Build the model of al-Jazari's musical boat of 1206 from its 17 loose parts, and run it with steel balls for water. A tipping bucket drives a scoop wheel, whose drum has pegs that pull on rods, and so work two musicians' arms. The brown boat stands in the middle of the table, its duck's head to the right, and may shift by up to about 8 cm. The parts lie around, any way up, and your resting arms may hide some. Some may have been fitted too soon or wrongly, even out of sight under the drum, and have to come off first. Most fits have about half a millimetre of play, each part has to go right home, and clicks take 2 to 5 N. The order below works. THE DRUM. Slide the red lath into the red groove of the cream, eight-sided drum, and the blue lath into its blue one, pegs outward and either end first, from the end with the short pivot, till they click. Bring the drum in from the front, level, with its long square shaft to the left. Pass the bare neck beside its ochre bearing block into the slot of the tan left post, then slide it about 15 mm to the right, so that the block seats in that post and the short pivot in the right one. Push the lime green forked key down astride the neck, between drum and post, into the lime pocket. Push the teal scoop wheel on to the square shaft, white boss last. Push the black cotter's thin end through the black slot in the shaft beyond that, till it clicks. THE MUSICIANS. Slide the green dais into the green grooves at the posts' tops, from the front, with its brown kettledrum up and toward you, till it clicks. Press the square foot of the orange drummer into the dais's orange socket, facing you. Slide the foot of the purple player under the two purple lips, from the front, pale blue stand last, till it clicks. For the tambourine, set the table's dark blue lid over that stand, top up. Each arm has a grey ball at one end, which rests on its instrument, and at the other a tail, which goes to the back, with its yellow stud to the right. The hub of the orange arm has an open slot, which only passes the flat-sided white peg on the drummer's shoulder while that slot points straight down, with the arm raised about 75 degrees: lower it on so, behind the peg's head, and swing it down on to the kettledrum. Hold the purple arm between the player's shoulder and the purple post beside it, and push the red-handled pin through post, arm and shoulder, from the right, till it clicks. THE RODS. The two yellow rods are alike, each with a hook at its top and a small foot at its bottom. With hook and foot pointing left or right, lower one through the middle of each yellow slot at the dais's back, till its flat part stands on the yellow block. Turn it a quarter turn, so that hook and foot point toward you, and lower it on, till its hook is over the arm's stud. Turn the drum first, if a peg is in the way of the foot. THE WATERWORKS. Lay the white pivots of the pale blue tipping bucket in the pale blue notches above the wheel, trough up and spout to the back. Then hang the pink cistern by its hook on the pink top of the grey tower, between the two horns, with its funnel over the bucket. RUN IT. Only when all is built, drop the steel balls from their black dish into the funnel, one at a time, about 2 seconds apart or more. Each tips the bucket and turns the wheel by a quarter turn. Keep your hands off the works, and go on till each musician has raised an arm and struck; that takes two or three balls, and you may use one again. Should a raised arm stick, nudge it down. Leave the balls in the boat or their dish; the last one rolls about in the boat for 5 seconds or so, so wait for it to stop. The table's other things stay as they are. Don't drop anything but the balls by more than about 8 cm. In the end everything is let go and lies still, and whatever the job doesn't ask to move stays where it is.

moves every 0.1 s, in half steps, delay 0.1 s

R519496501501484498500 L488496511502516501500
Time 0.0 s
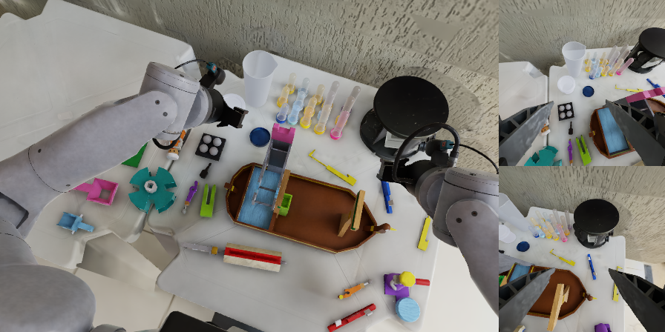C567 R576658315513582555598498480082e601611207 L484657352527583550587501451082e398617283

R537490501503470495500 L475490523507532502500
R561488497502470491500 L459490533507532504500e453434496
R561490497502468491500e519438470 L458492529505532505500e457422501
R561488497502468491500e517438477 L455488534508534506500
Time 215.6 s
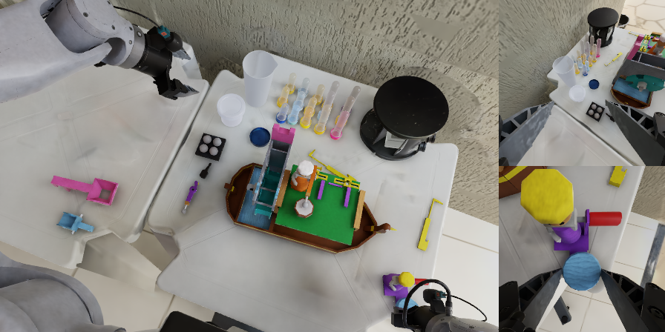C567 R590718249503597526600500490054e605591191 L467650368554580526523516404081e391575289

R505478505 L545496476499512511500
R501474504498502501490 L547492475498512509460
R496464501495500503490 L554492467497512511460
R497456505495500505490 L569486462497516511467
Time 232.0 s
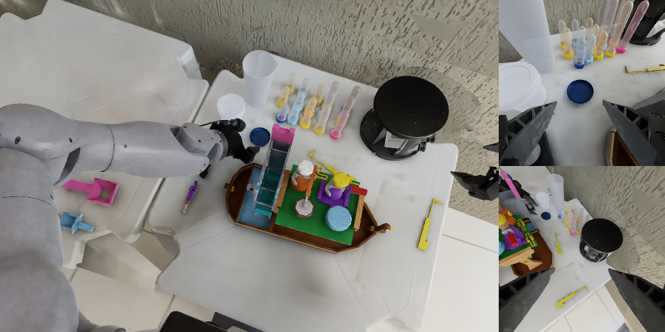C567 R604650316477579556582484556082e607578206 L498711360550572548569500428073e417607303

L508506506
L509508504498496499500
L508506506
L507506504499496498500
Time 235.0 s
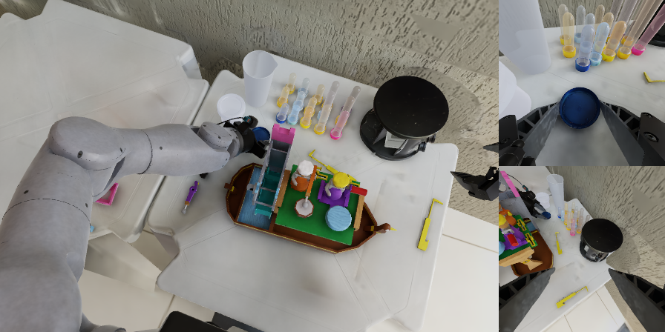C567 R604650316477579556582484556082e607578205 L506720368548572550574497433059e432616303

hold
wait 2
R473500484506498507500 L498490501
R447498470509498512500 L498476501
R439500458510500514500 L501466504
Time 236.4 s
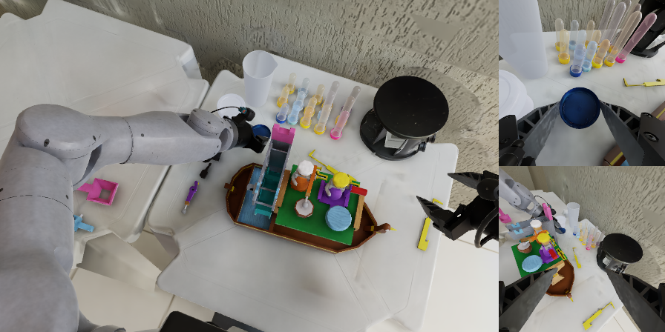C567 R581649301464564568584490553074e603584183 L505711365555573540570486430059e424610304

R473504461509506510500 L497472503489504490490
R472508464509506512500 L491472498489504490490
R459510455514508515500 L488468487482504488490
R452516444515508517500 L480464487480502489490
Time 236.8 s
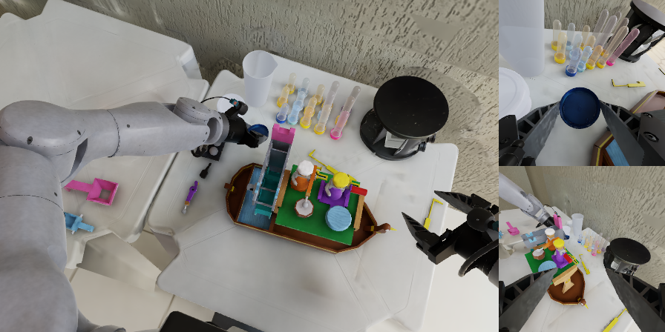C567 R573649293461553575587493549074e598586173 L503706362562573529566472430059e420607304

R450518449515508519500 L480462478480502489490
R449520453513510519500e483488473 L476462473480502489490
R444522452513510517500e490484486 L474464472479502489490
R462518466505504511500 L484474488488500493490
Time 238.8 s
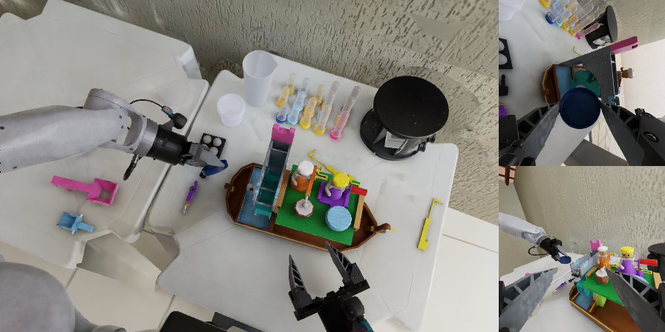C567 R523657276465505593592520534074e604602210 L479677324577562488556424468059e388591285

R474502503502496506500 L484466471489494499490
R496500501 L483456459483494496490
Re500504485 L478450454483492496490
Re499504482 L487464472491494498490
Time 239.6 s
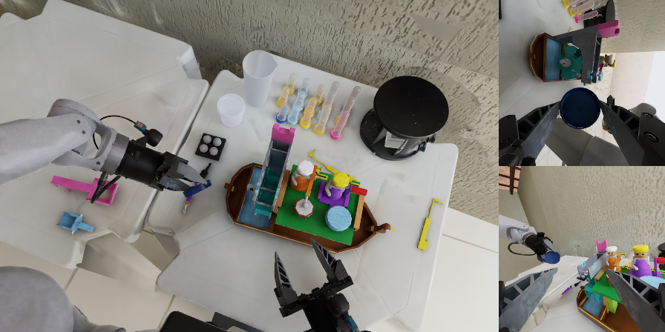C567 R517658277463500593590524535074e602609214 L471661305581556480556417494059e378583268

L503464470489492497490
L510456458483490496490
Re500504485 L512452451480490495490
Re500504484 L531464459479490491490
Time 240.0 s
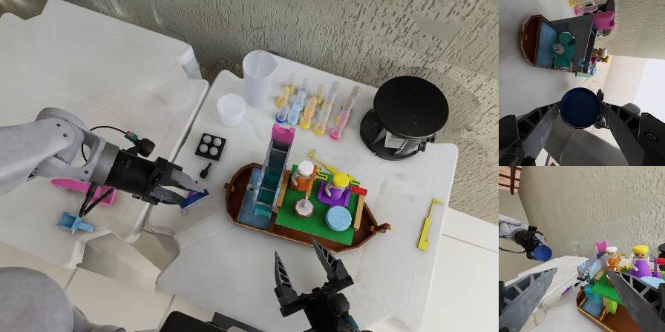C567 R517657278463500593590524536074e602609213 L472653297583551479554416508059e375581261

L551474464479490489490
L555482465481490490490
L560498476487496489490
L567512489491500488490
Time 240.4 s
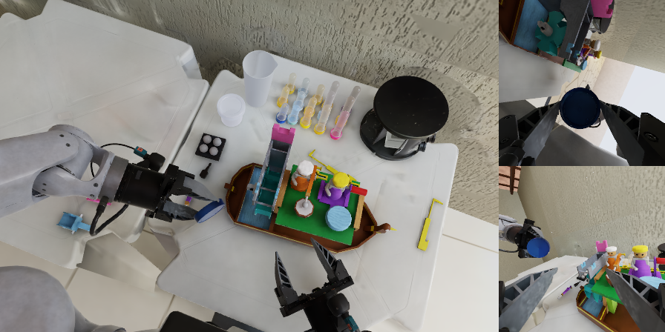C567 R517658277463500593590524535074e602609212 L481648290588542479546415524059e375580260

L573518494491500488490
L548512494494500491490
Re498504486 L545518497497502490490
Re498504484 L557526504499504488490
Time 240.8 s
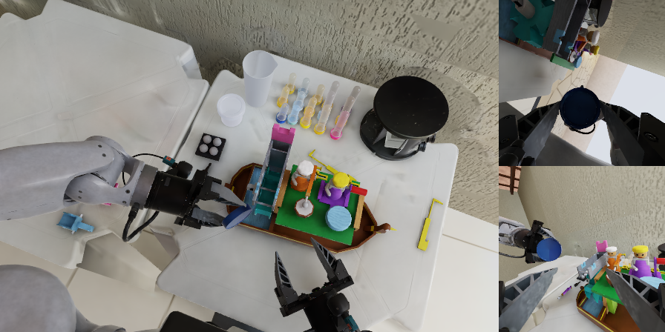C567 R517657278463500593590524536074e602609211 L493650289591533477539413529059e379585271

L566530499496508486490
L548520500500506492490
L541518498502508491490e529540532
L541516500503510487490e533546531
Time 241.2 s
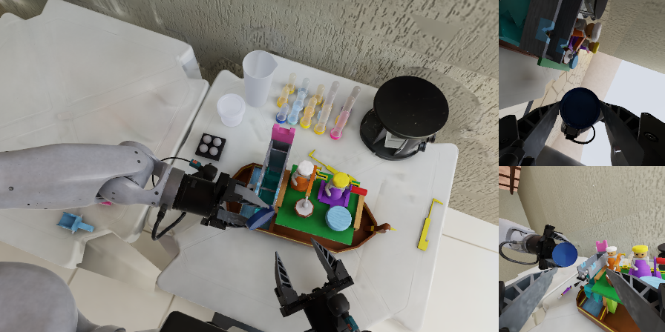C567 R517658277463500593590524535074e602609210 L504655289593526473533410528059e387592282

L541516498503508487490
L532514498503508489490
L527510499502506491490
Re498504486 L519506501500504494490
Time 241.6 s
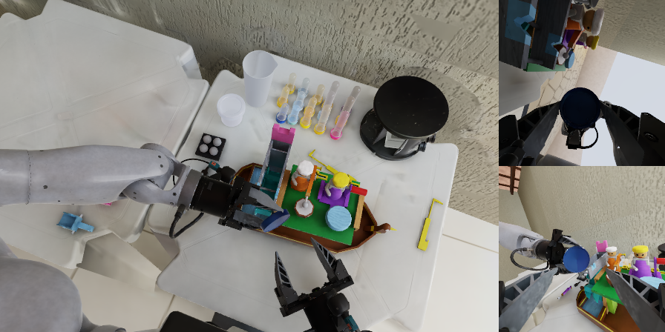C567 R517658277463500593590524536074e602609209 L511658288593519468527407524059e392599288

Re498504486 L514500496502506493490
L511496495506508492490
L511496493506508492490
L511496495504508493490
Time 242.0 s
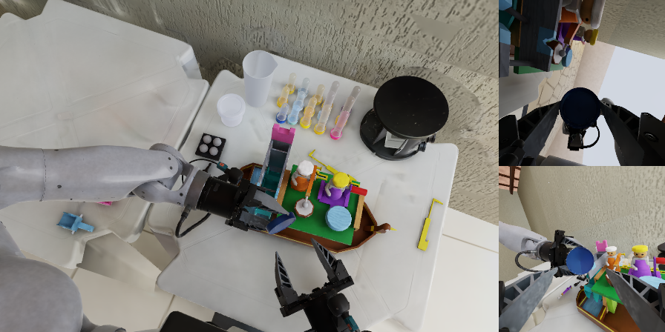C567 R517658277463500593590524535074e602609208 L513659287592515464524405522059e395602290

L511496495502508493490
L509496496504506493490
L509496496504506493490
L506498500501504496490
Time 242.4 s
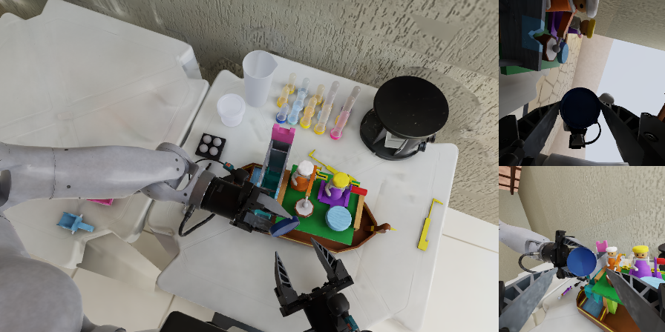C567 R517657277463500593590524536074e602610208 L514658285591511459520404518059e398604291

Re499504490 L505498503
Re497504490 L503498503
L502496501
L502498501
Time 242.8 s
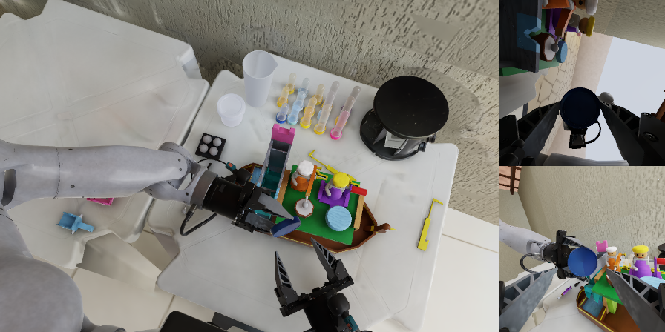C567 R517658277463500593590524536074e601610206 L515658285590510458519403518059e399604292

L502498501
hold
hold
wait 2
R494502516502502501500
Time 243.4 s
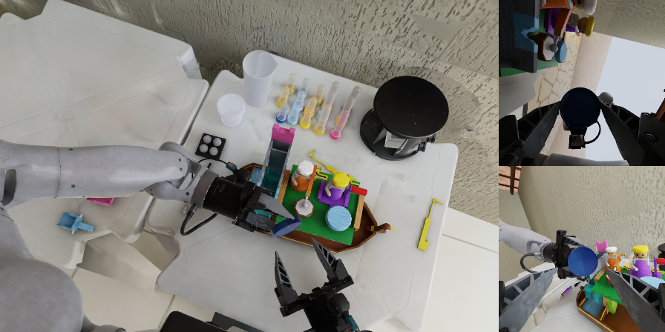C567 R517657277463500593590524536074e601610207 L515658285590510458519403517059e399605292

R489502528
R483498529505500503500
R488496518
R492498517
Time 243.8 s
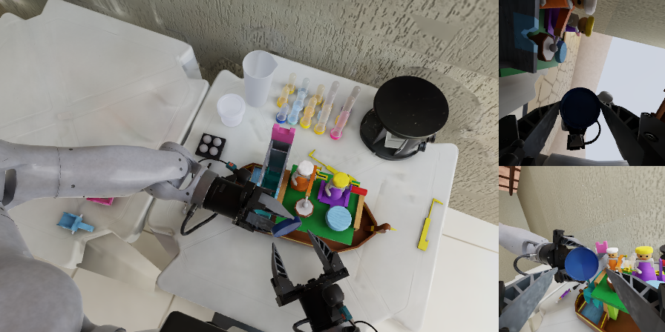C567 R516658282464498593591524535074e600613210 L515658285590510458519403517059e399605292

R492498517
R490494517e496508499
R492496510e498506492
R498500507
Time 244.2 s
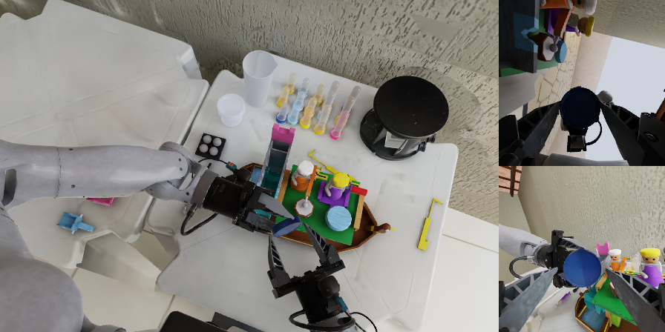C567 R514658285464497593590524535074e599614211 L515658285590510458519403517059e399605292

R498502507
R494498510
R492496510
R493496512
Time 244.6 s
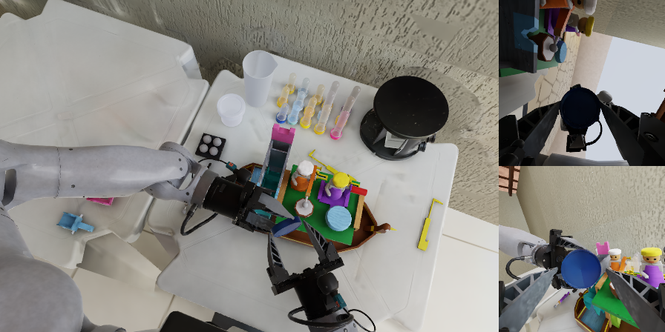C567 R514658286465498594591524535074e599614211 L515658285590510458519403517059e399605292

R494498508
R495496503502498499460
R496498501500498500460e500502492
R498498501500500500460e500502492
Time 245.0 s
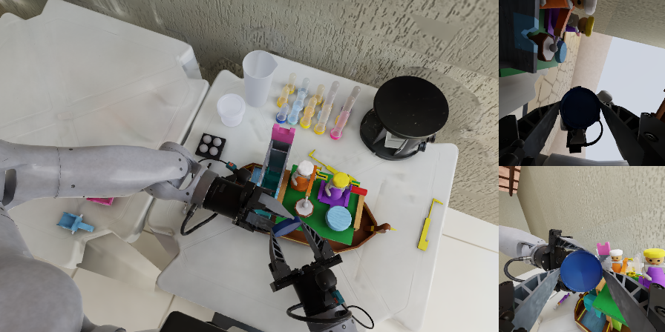C567 R514658288464498593591524535060e599615212 L515658285590510458519403517059e399605292

R498498499500500500460
R498498499500500500460
R496498501500498500460
hold
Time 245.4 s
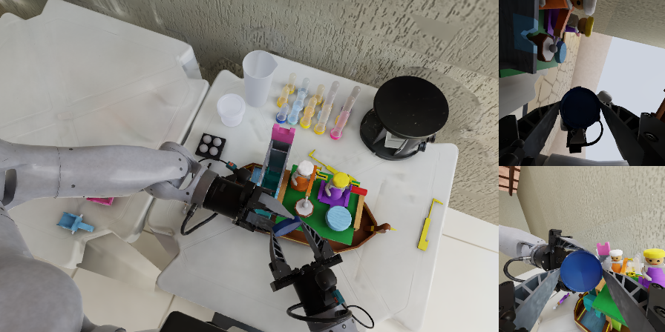C567 R514658288464498593591524535059e599615211 L515658285590510458519403517059e399605292

hold
hold
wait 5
L500498500500500500514
L501498502500500500514
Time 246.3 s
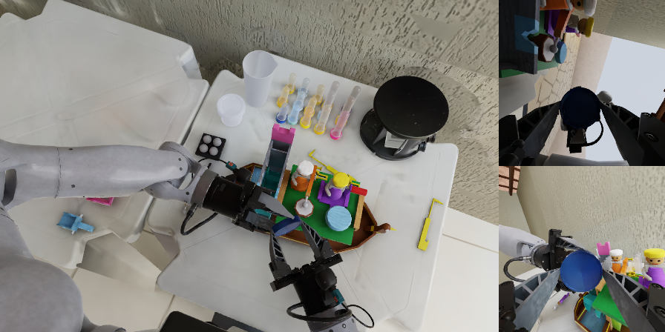C567 R514658288464498593591524535059e599615211 L515658285590510458519403517060e399604292

L482496511500500500511
L464496520
L456498528
L455496526
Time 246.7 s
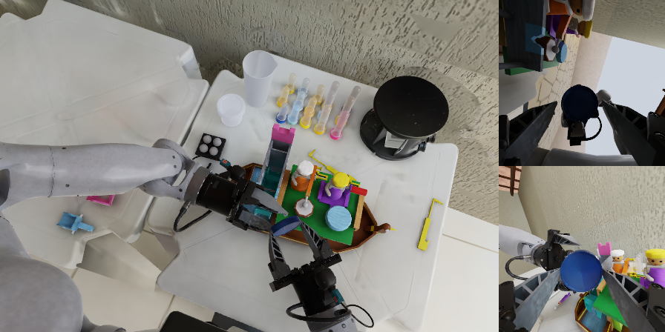C567 R513658288464498593590524536059e599614211 L511657287590510458519403517071e397603291

R528506489487496497490 L450498530505502511500
R556512477473490492490e536420439 L445500533510504522500
R554506486481496490490e525436444 L465496526508500514500
R559502487484500494490 L469500523510500514460
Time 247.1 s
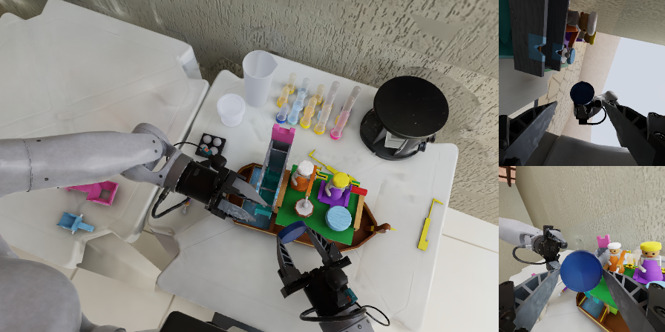C567 R518660285459509591589526538059e603606205 L501657292588520457528405514071e392598288

R560508476479494497490 L457510524512504522460
R569508478480498495490 L458506529512504522471
R570510484478498493490 L455514534512504524491
R569514486472496495490 L448522538513506528500
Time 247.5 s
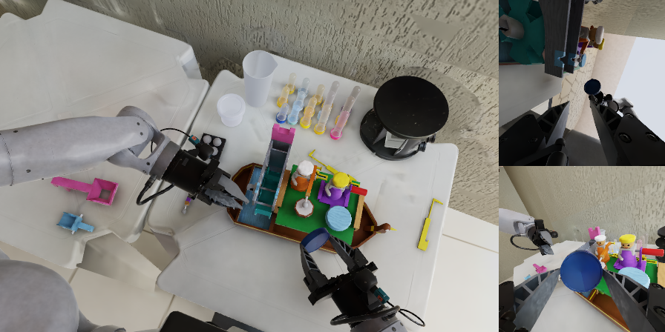C567 R528661280455524586588530538059e605594193 L493660296582536456542410505030e389593286

R561506497480500495490 L459516533509502520500
R550504508482500494490 L463518532511502518500
R544510511474496496490 L453532535513506526500e505476513
R538504513481498497490 L459528533510504522500e508472516
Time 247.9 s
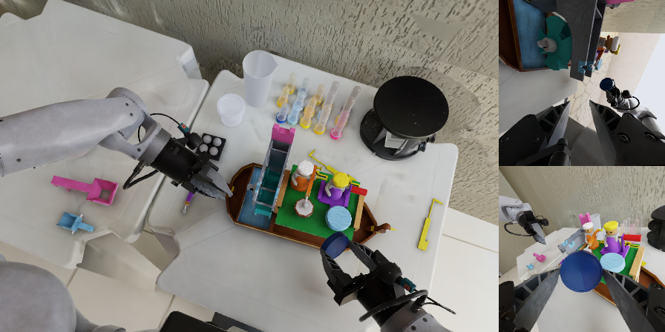C567 R537664279453539580587534535059e603586184 L486664302575550457555416498030e388591285

R534506520481500492490 L461530533510504522500
R527512524475500490490 L456538536513506526500
R522504527481500492490 L462532530510504522500
R511500528481498492490 L464536530510504522500
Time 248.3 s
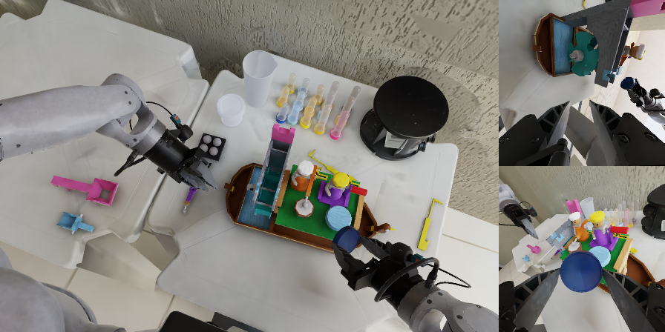C567 R544667282454556569588537529059e603584183 L476672309562568460570430488030e391586289

R510506530477500490490 L459546531511506526500
R506500531483500490490 L465540526510506522500
R501500529482502488490 L467542525510506522500
R501504529478504485490 L464554528513506528500e528488528
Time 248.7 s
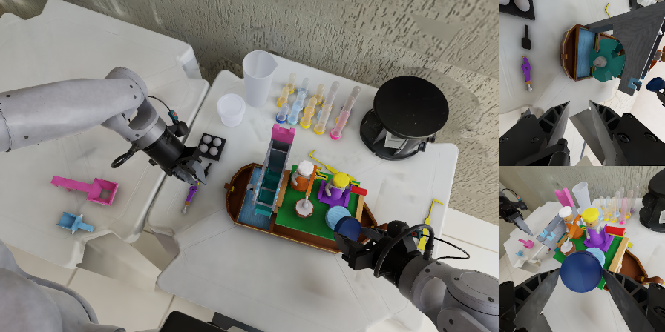C567 R545668286458568560590536524059e604586187 L469679314549578463579441482030e393585292

R492498525482500488490 L471544522510504522500e527484526
R491496523484500486490 L472544520510506524500
R495502522479504483490 L469556525514506529500
R491498521486502487490 L479542514507504521500
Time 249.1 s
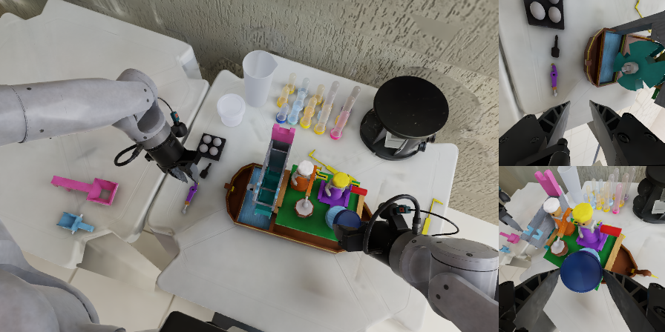C567 R546670290469582547595528514059e606588198 L462691320530590469588461473030e399584297

R492498517486504485490 L481544507507504521500
R497504511483508484490 L479552507510504524500
R491500515486504485490 L486548502507506521500e542500526
R494502510488504487490 L487540499507504519500e540498525
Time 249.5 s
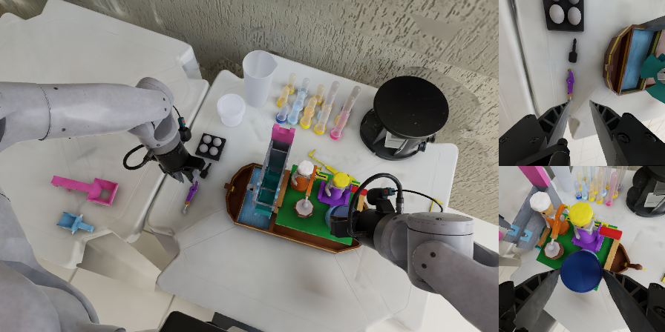C567 R545670292481590538598518506059e607590210 L458700322515596475592478468030e405585302

R494500510491502488490e494514541 L490530501506504517500
R496502507492502492490e494512533 L495524497505504513500
R495504505494504493490 L495522497503504512500
R499504502494504493490 L495520495503502510500
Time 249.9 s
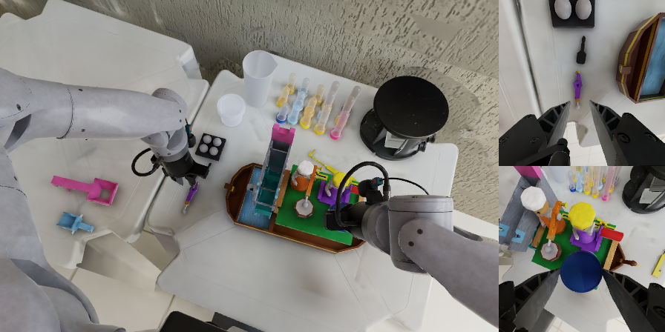C567 R544670293489594532599511503059e606591218 L457706323503598480593490465030e412585305

R499504502495502495490 L498516499502500508500
R501504504 L495514495502502506500
R501502502497502497490 L496510499
R502506499491506488490 L495506497
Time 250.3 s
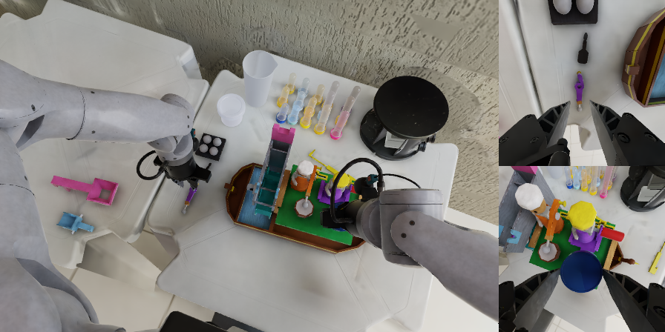C567 R544671294492595529600508501059e605592223 L457709322499598482593494464030e415586307

R501510502485510481490 L498504499
R495510505488508485490 L498502499e509494504
R493504506494502493490 L496502499e509494504
R499502502
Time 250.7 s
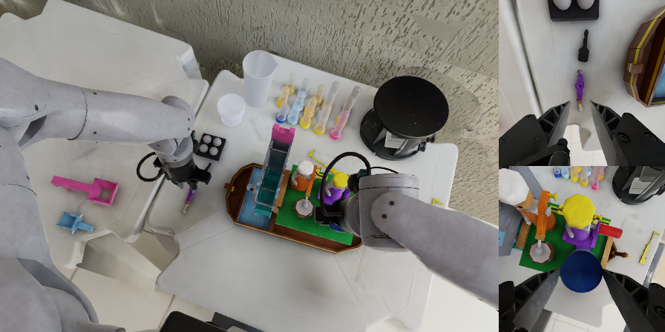C567 R544672294503598521600498495060e602592231 L456709322498598481593495463030e415586307

hold
hold
hold
hold
hold
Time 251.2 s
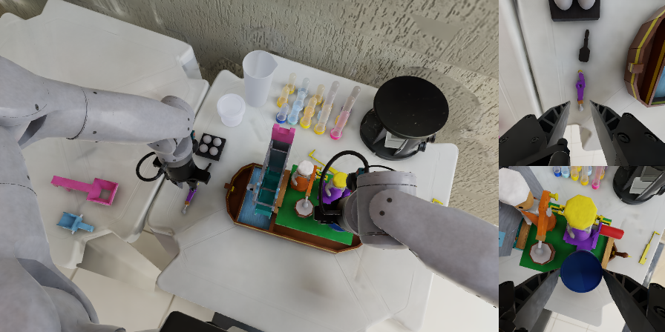C567 R544672294503598521600498495060e602592232 L456709322498598481593495463030e416586307

hold
hold
R500504500504500499490
R499508502506498498490
R498512499504496499490
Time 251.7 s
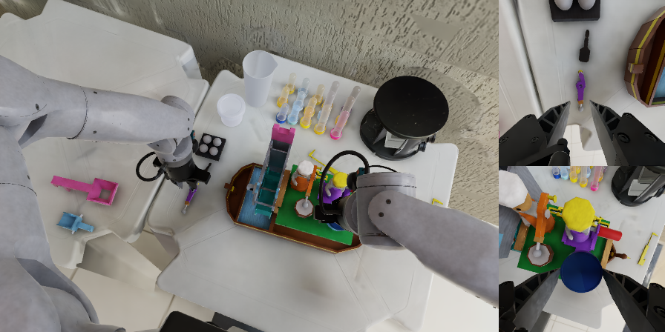C567 R545673295504597522600497496060e602592232 L456709322498598482593495463030e416585307

R499512498506498498490
R499508496
R498504494
hold
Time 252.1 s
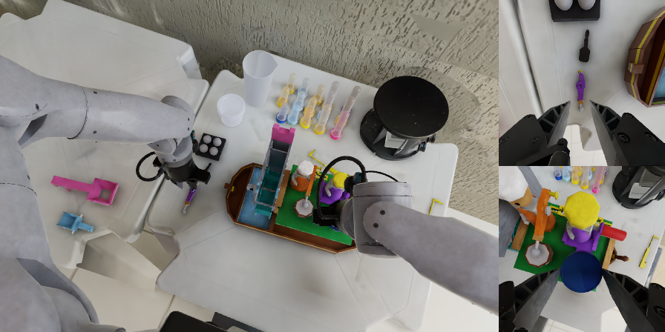C567 R544674295505597525600496497060e602594231 L456709322498598482593495463030e416585307

hold
R499504498
R500506500
R500508500
R500508500
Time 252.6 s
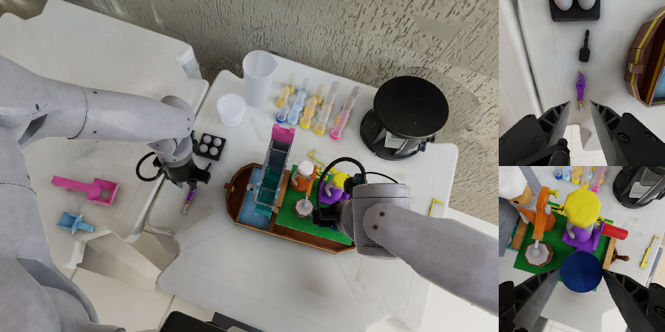C567 R544675294504597526600496497060e602594231 L456709322498598482593495463030e416585307

R500508500
R500506500
R501506504498500501490
R502506508496500501490
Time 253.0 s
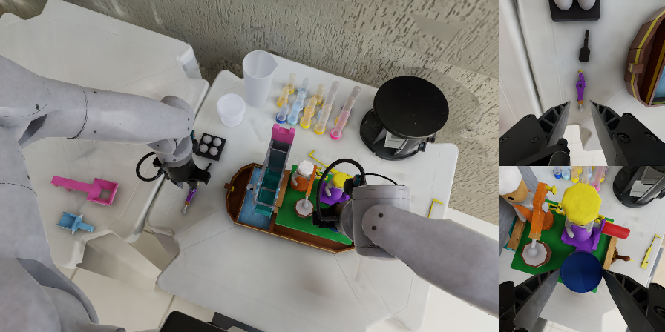C567 R545676294505597525600496497060e602594231 L456709322498598482593495463030e416585307

R500506508
R499504504492500502490
R499502502486500504490
R500502506485500504490
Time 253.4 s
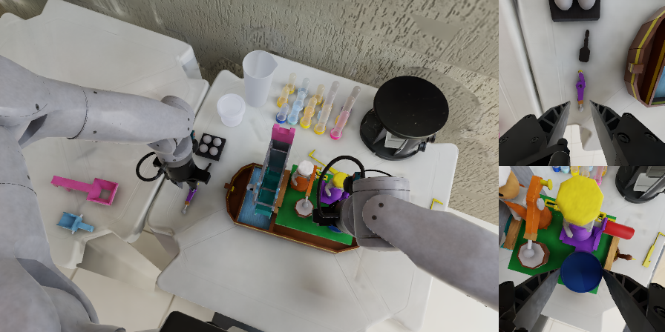C567 R545678295503598520600498497060e601594233 L456709322498598482593495463030e416585307

R500502506485500506490
R501502504493500504490
R501502502
R498504501
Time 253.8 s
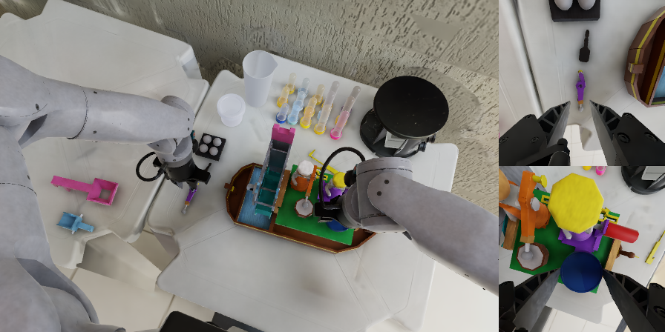C567 R545678295500599512600500497060e600594235 L456709322498598482593495463030e416585307

R500504500
R500506500
R500504500
hold
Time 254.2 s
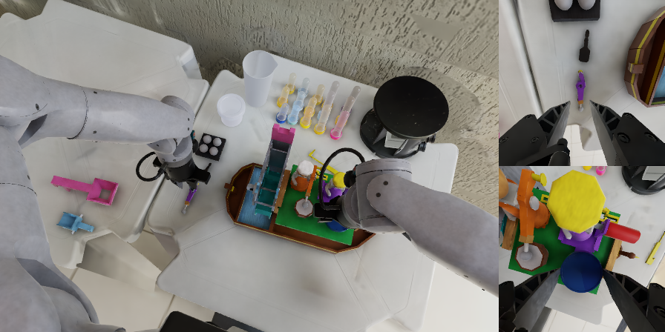C567 R545679295500599512600500497060e600594235 L456709322498598482593495463030e416585307

hold
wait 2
R500502500498500499514
R500502500498500499509
R498500501500500500506
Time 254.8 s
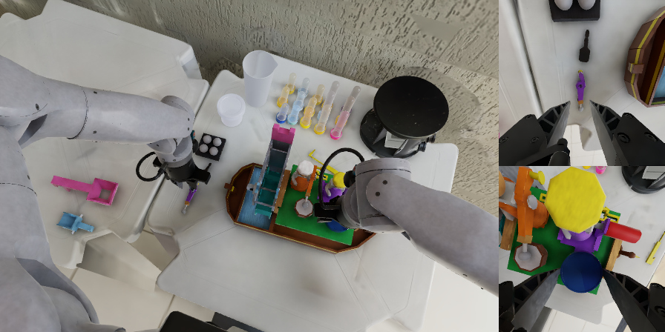C567 R545679295500599512600500497064e600594235 L456709322498598482593495463030e416585307

hold
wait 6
L501518496503500503500
L502532493506498507500
L498534486504500507500
